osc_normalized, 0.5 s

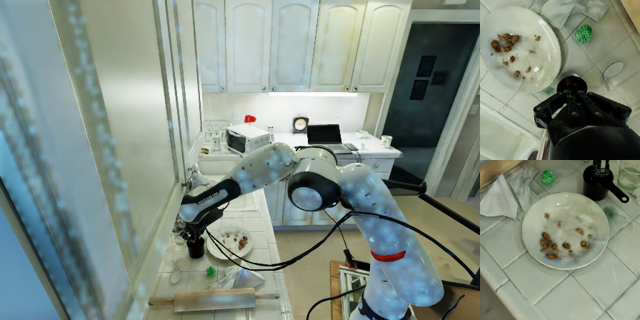R 686 -100 65, -1 -3 -100, 44 90 -3, 6. Camera 286 568 792, 27 -87 -41, -96 -29 0

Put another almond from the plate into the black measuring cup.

[-0.013, 0.002, -0.080, 0.005, 0.002, 0.001, 1.00]
